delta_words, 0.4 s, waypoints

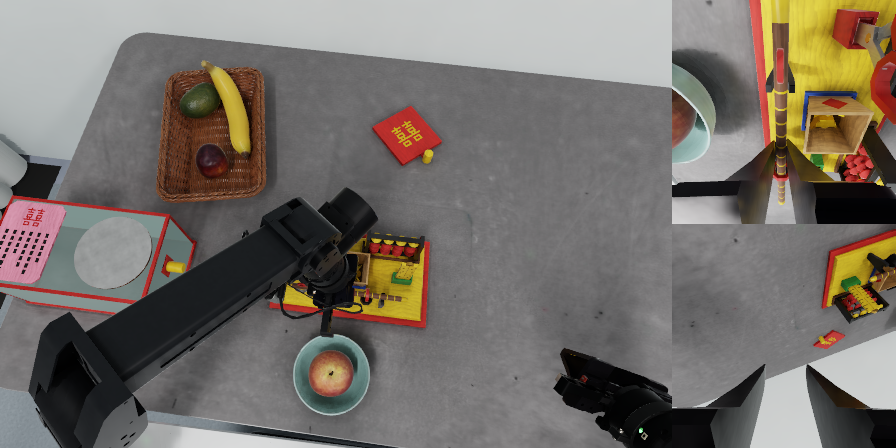R 305 553 48, -9 77 64, -91 -32 26, 33. L 20 682 165, 26 96 -5, 13 2 99, 7. Camera 765, 0 92 38, 100 0 0

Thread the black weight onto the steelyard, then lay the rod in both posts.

R right 0 open 1 L left 2 down 15 tipaway 0 close 7
